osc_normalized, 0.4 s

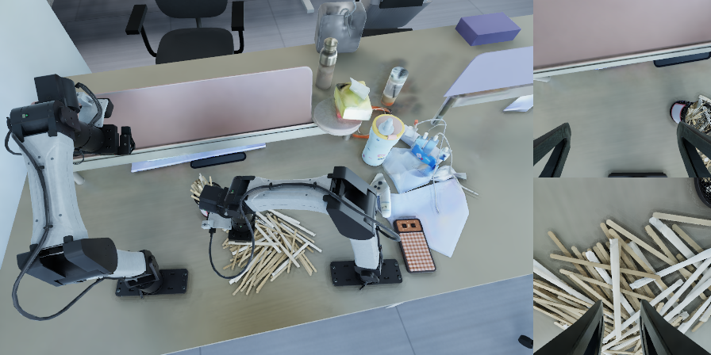R 112 43 77, 0 6 -100, 100 -10 -1, 33. L 271 355 312, 47 1 -88, -1 -100 -1, 98. Camera -200 -24 896, 52 -1 -85, -4 -100 -1

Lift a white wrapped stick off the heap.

[-0.007, -0.003, -0.032, -0.019, -0.004, 0.005, 0.32, 0.000, 0.000, 0.000, 0.000, 0.000, 0.000, -1.00]
